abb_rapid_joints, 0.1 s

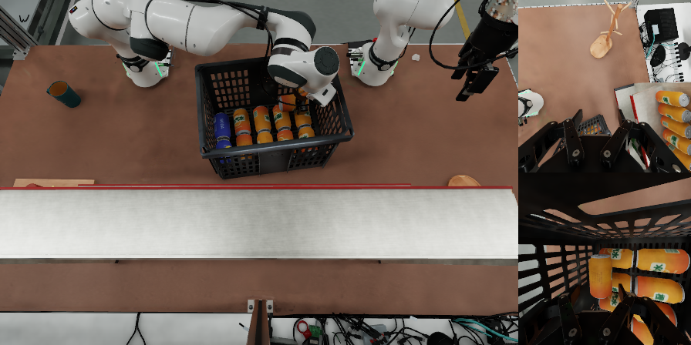R joints 39 56 45 -59 -18 93 -23, 242 137 176, -34 -9 -93, 93 13 -35, 81. L joints -20 -33 7 -125 12 103 -91, 429 488 483, 24 7 -97, 95 -24 21, 77. Camera 830 11 1019, -32 -1 -95, 0 100 -1
T_ROB_R: MoveAbsJ [39.4,56.4,44.7,-59.2,-18.3,93.1,-23.1], vmax, fine, tool0;
T_ROB_R: g_MoveTo 80.8;
T_ROB_L: MoveAbsJ [-20.0,-33.4,7.2,-124.7,11.5,103.4,-91.1], vmax, fine, tool0;
T_ROB_L: g_MoveTo 77.0;

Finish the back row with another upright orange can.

T_ROB_R: MoveAbsJ [38.9,56.0,44.8,-61.2,-18.4,94.5,-23.1], vmax, fine, tool0;
T_ROB_R: g_MoveTo 80.5;
